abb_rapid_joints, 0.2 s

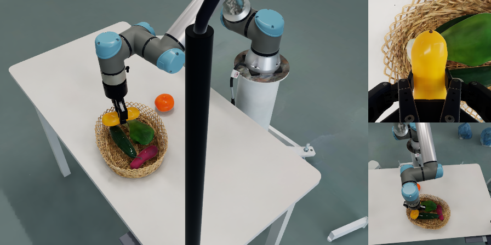R joints 126 -121 -85 -64 90 204, 621 291 72, 0 -1 -100, -21 98 0, 48. Camera 572 1229 1012, -13 -67 -73, -98 18 0
MoveAbsJ [126.3,-121.4,-85.2,-64.1,89.9,203.9], vmax, fine, tool0;
g_MoveTo 47.9;

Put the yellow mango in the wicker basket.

MoveAbsJ [126.3,-121.6,-85.4,-63.8,89.9,203.9], vmax, fine, tool0;
g_MoveTo 8.6;
